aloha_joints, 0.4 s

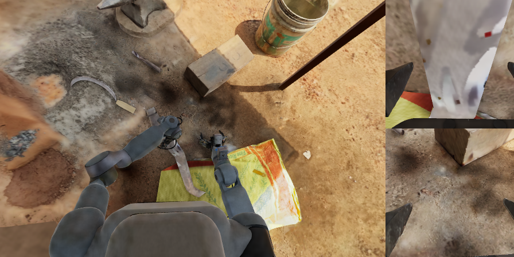R joints -92 67 22 115 21 -26 9, 415 -219 244, 81 10 -58, 12 -99 0, 101. L joints 28 -82 36 -61 -131 3 -76, 382 -11 64, -12 -3 -99, 62 -78 -5, 101. Camera 152 -6 1320, 25 -11 -96, -2 -99 10
[0.492, -1.425, 0.626, -1.061, -2.281, 0.061, -1.319, 1.00, -1.598, 1.166, 0.391, 2.001, 0.373, -0.445, 0.163, 1.00]

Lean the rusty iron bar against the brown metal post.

[0.445, -1.361, 0.648, -1.201, -2.355, 0.007, -1.403, 1.00, -1.598, 1.166, 0.391, 2.001, 0.373, -0.445, 0.163, 1.00]
